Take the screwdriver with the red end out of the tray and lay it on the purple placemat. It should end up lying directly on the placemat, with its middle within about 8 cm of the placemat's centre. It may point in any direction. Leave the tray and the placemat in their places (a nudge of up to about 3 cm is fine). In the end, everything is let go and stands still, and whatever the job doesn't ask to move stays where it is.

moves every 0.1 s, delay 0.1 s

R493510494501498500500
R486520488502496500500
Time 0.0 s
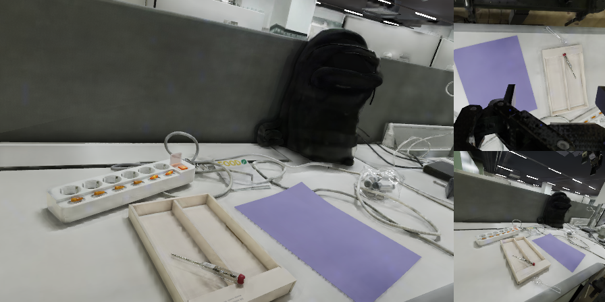C521 R565473380492594466411478460088e583407286

R479531483504494500489
R475537477505493500489
R475539473506493500492
R484528477505495500500
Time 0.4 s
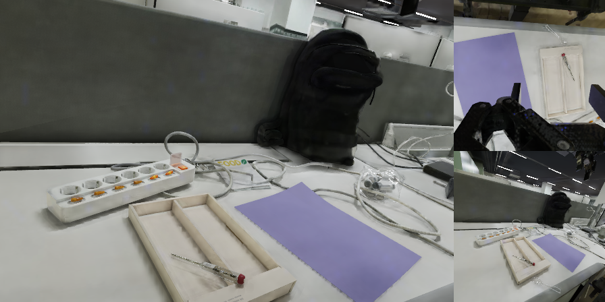C521 R558481378493594467413478455077e583407284

R487528477506495500494
R487529478506495500493
R483534476507494499493
R487527480505495499500
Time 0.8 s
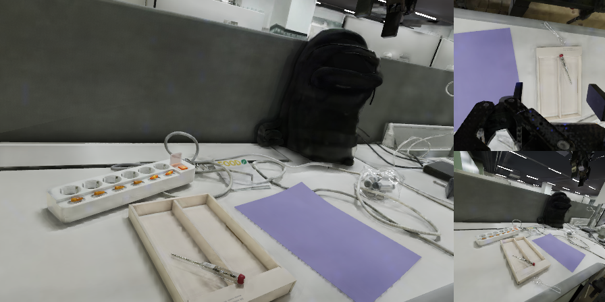C521 R553490373494595470416479450071e585406279

R487529479506495499493
R486531480506495499493
R484535478507494499495
R489527481506496499500
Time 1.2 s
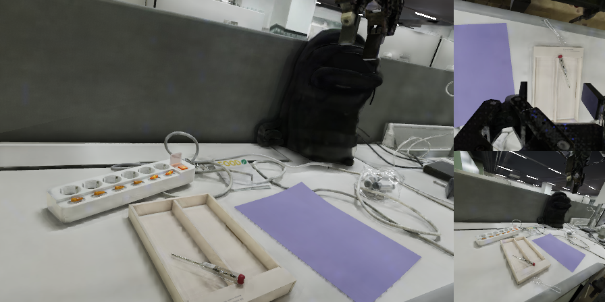C521 R547499368496596473419481445063e586406275

R488528481506495499494
R488530481506495499494
R485535480507494500493
R489527483505496499500
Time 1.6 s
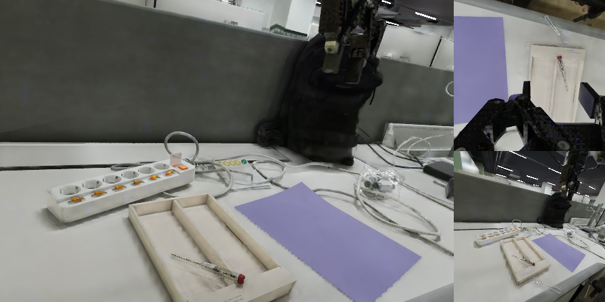C521 R542509363497597476422483440057e586406273

R489528483505496500493
R487529483506495500493
R484534482507494500494
R488527484505496500500
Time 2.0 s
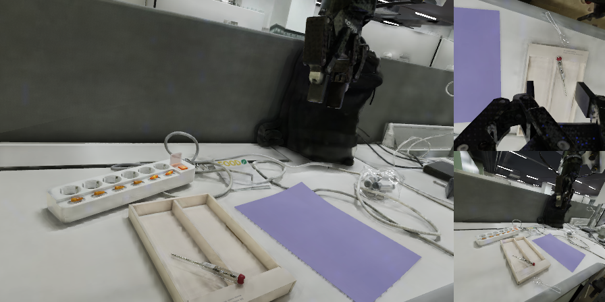C521 R537518359498598479426485435050e586406272

R488529483505496500494
R487531485505496500493
R484537483506495501494
R487529486504496500500
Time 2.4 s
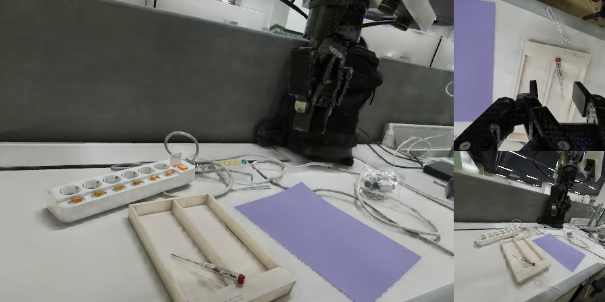C521 R533527355499599483430488430044e585406273

R486532486504496500494
R485534487504496501494
R482539486505495501495
R486531488504497501500
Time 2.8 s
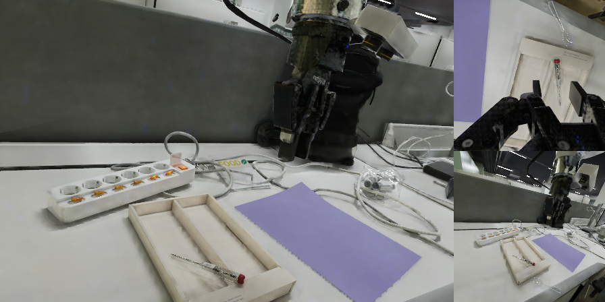C521 R529537351500599487434491425037e582406275

R486533487503497501494
R486536488504497501494
R484541487504496501500
R487533488503497501500
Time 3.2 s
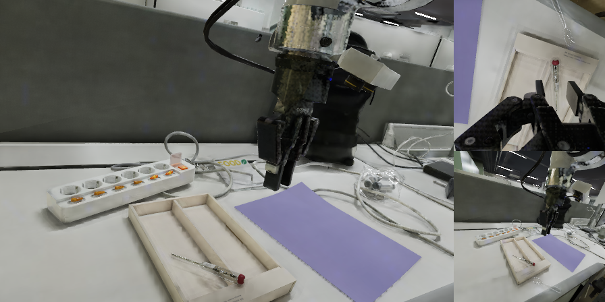C521 R526547348501600491438494421031e578406279

R488535489503497501500
R487537490503497501500
R487540490503496501500
R490534490503497500500
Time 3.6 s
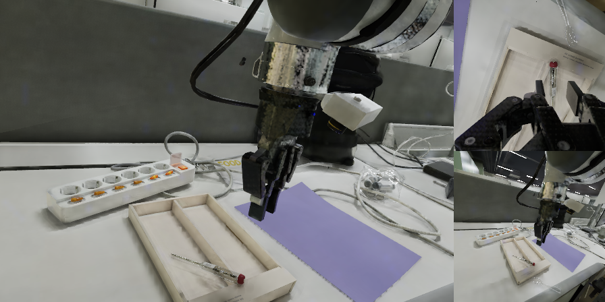C521 R522558345501600495443496418031e572408286

R492531493502497500500
R495527496503498500500
R496524497503498500500
R497521497503498500500
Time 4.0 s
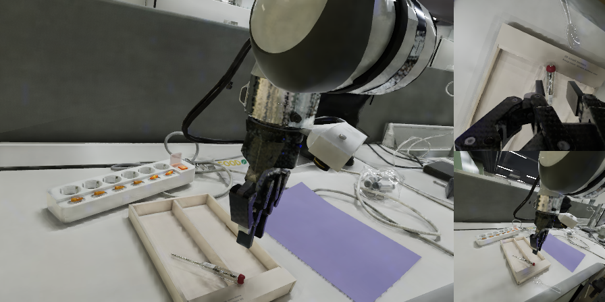C521 R520567343500600497446497416031e565410293

R497518497
R497514497502499500500
R497511498
R497510498502499501500
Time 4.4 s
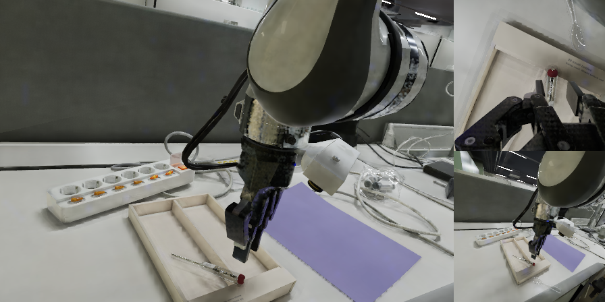C521 R520573343501600498448499415031e561413297

R497510499
R497510498502499500500
R498507498
R498504499
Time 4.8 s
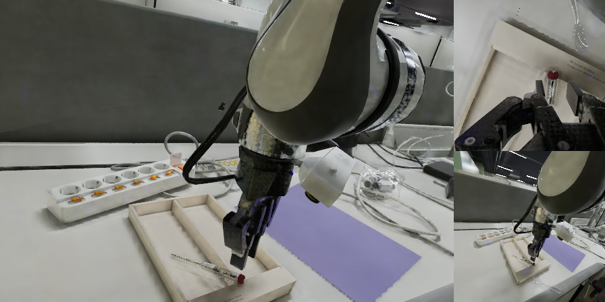C521 R519576342500600499449499414031e559414299

hold
hold
R499499502
hold
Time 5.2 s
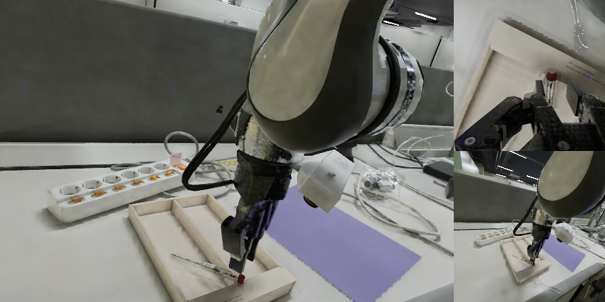C521 R519576342501600499449500414031e558414300

hold
hold
hold
hold
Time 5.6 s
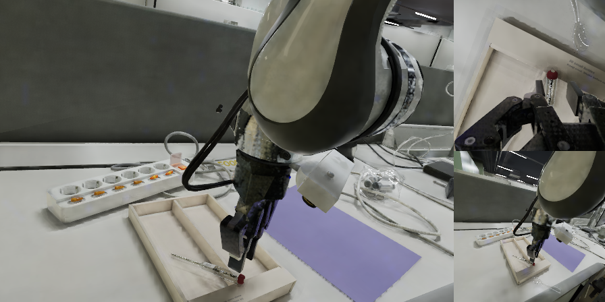C521 R519576342501600500449500414031e558414300

hold
R499502501
R498505502
R498505502
R497507503
R497509503
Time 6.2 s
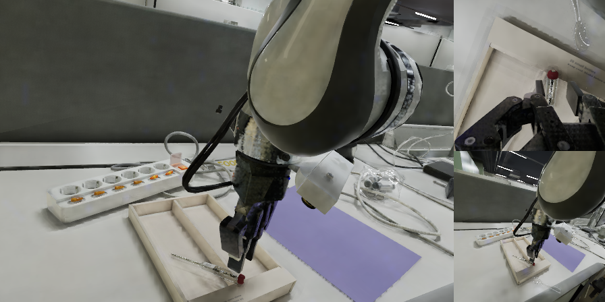C521 R519577342500600500449500414031e558415300

R497508503
R498509502
R498510501
R499508501
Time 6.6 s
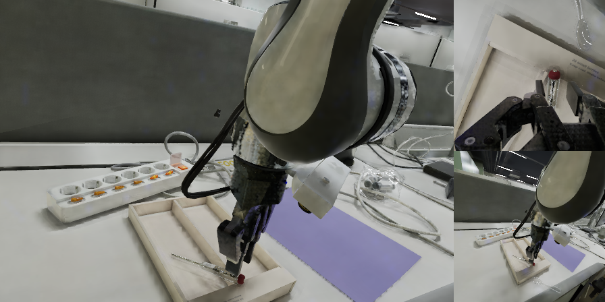C521 R518579343500600500449500414031e556416302

R499509501
R499510501
R499508501
R499509501
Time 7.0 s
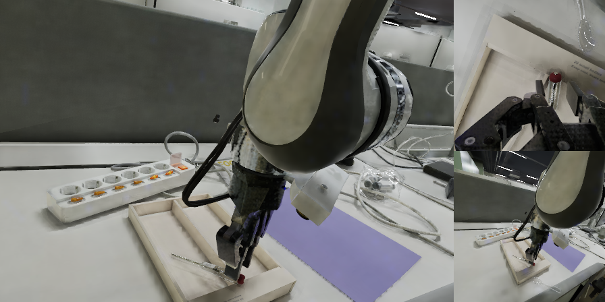C521 R518581343500600500449500414031e554417304

R498510502
R498508502
R499509501
R499510501
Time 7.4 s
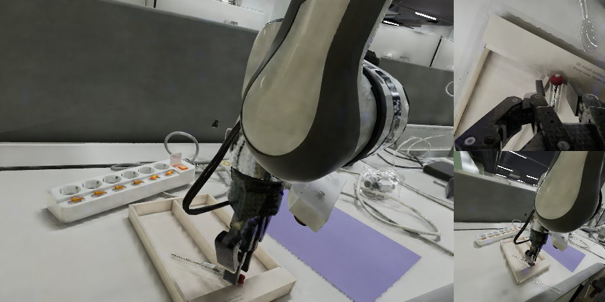C521 R518583343500600500449500414031e553419305

R499508501
R499509501
R499510501
R499508501
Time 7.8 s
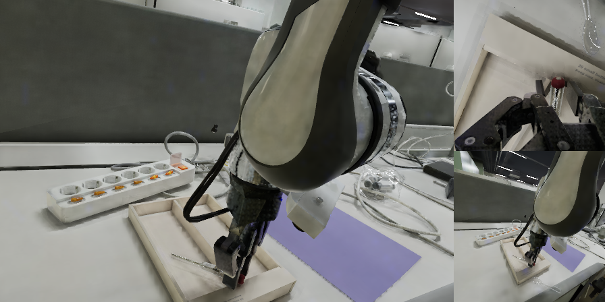C521 R518585343500600500449500414031e552420307

R499509501
R500500500
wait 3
R500500500500500500492
R500499500500500500492
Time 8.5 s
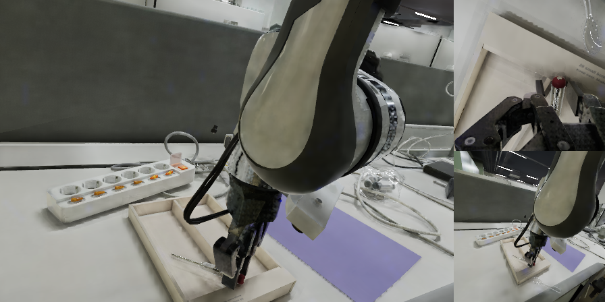C521 R518585343500600501449501414030e551420307

R500499500500500500470
R501498499500500500477
R501498499500500500479
R501498499500500500486
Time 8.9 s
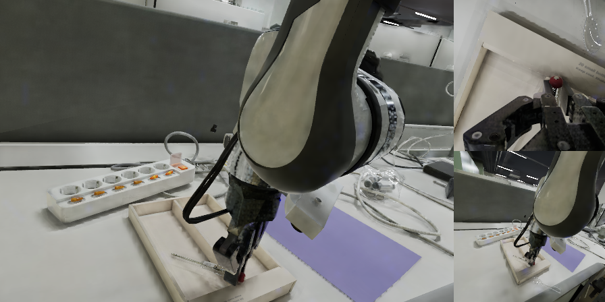C521 R518585343500600501449501414014e551420307

R501498499500500500486
R501498499500500500486
R501498499
R501498499
R501498499
R501498499
R501486499
R501474499
R505458501
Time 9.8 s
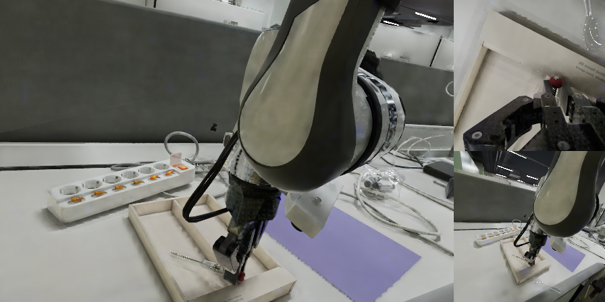C521 R517584343500600501449501414014e552419306

R508446503
R509456502
R509470500
R508486498
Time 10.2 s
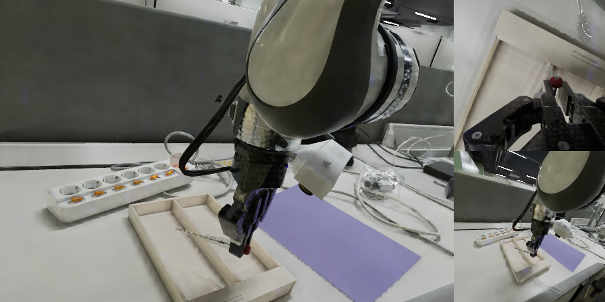C521 R518572345500600502448501415014e560413298

R506497497
R505501498
R503501499
hold
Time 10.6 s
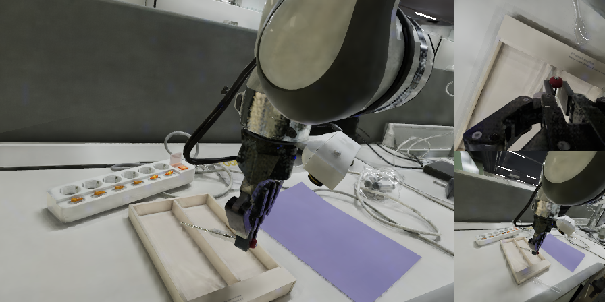C521 R519570344500600502448501415014e563411295

hold
hold
hold
hold
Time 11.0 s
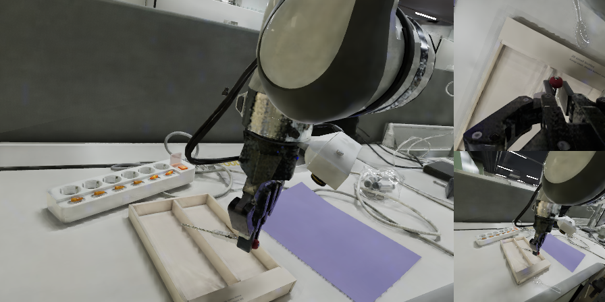C521 R520570344500600501449501414014e563411295

hold
hold
hold
R511498509501500501490
R523497518501500502490
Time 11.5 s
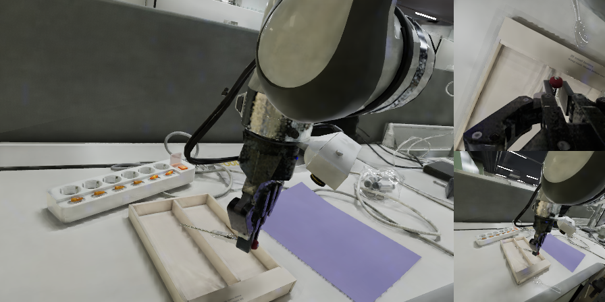C521 R520570344500600501449500414014e563411295

R534496525502500503490
R541497528503500504490
R543497528504500505490
R533498520504500504490
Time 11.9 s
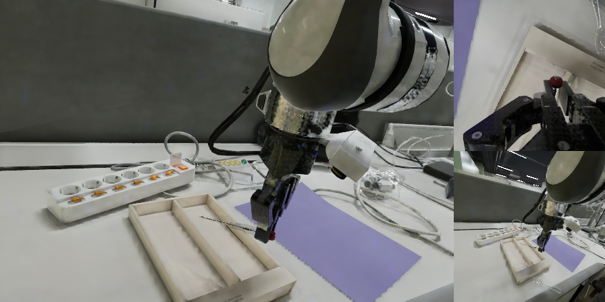C521 R528569351497600500449499414014e566411296

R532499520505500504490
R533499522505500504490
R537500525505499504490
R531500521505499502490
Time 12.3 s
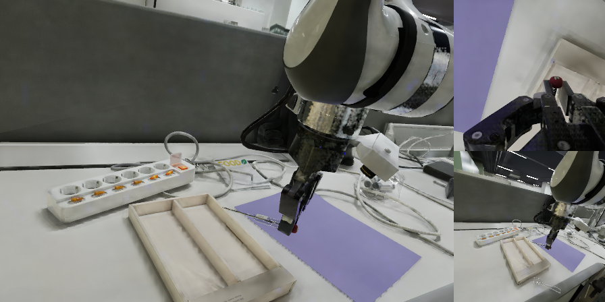C521 R538569358492600502448498415014e568411298

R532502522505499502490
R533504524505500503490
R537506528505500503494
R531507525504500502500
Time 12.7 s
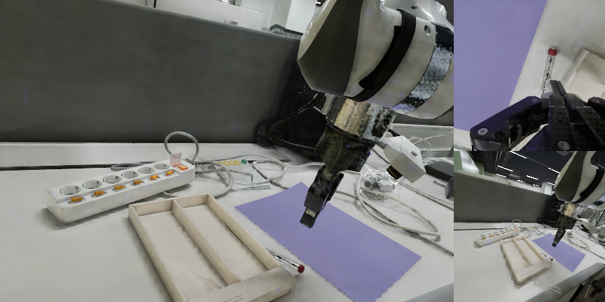C521 R548568363488599505448498414000e571411299

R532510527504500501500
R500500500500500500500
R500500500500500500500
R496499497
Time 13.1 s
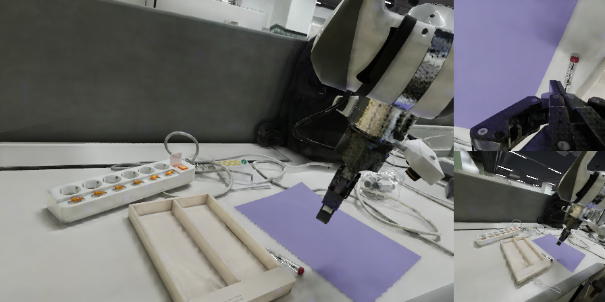C521 R555569368485599507448498414000e573412302

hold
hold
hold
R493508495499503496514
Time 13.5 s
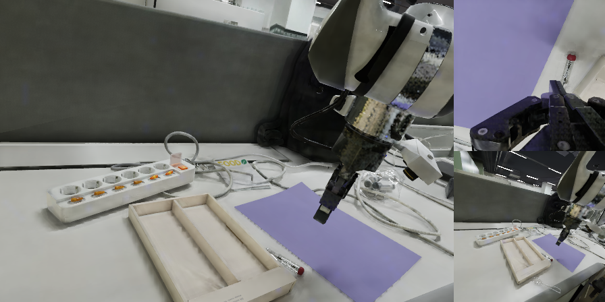C521 R554569368485599507449498414000e572412302

R486515491497505493513
R486516491497505493510
R487521491498505493516
R492523495498505493514
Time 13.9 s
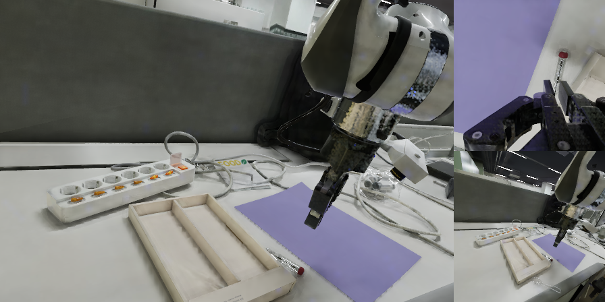C521 R550570365489599504446497416013e571412302

R495524498499505492515
R496523501499505493509
R496521503500504494500
R497519505501503495500
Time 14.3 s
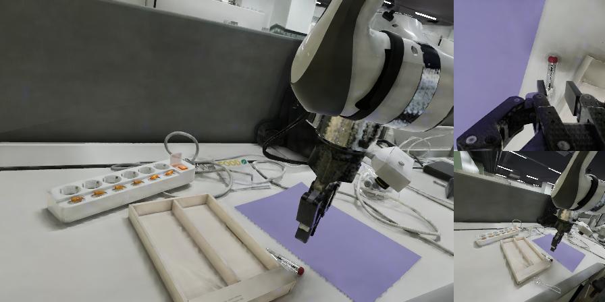C521 R547575362494600501442497419028e567414305

R498517506501502495500
R498516506501502495500
R498516506501502495500
R498514505501502496500
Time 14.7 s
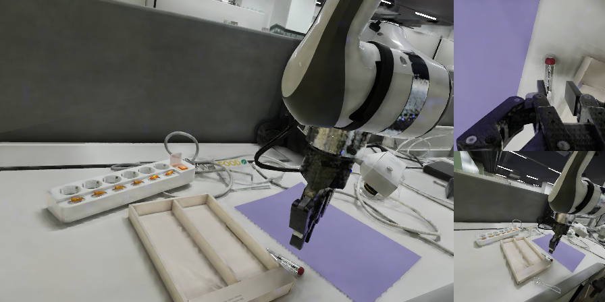C521 R546578362497600499440498420028e563416307

R499512505501501497500
R501510506501501497500
R502508507502501497500
R503507507502500498500
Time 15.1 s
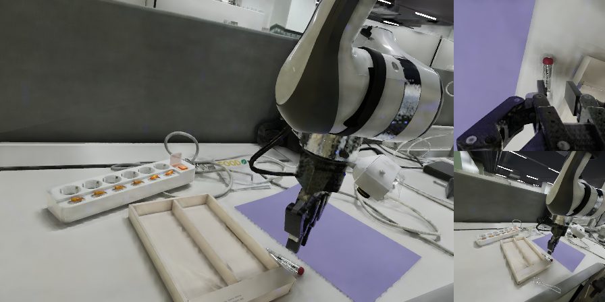C521 R545579361499600499439498421028e561417308

R502507506
R502507506
R502506505
R502505504
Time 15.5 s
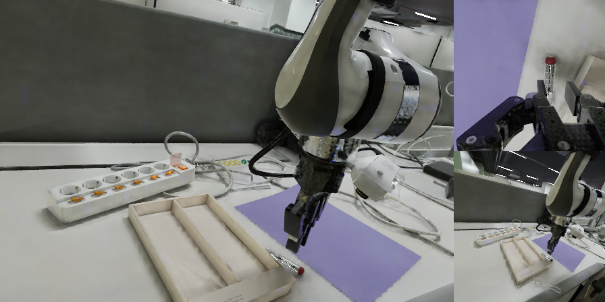C521 R545580362500600500439500421028e561417309

R501503502
hold
hold
hold
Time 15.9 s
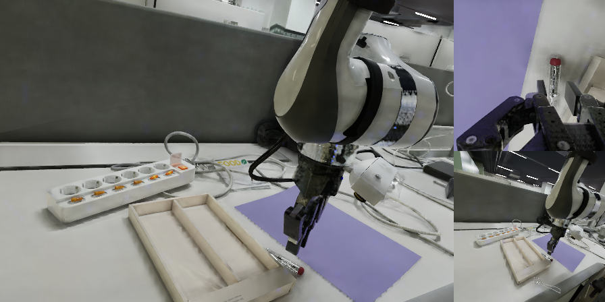C521 R545582363501600500439501421028e560418311

hold
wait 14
R501502498
R500505498
R500508499
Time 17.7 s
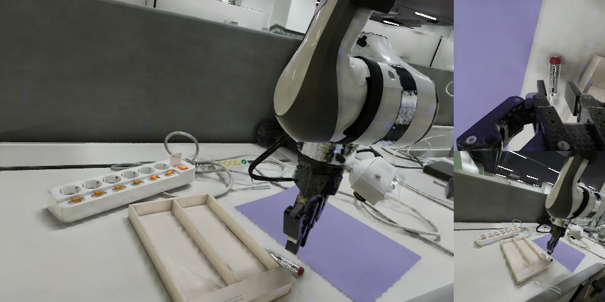C521 R545581363501600501439501421028e560418310

R499510500
R499513500
R499515501
R500517502
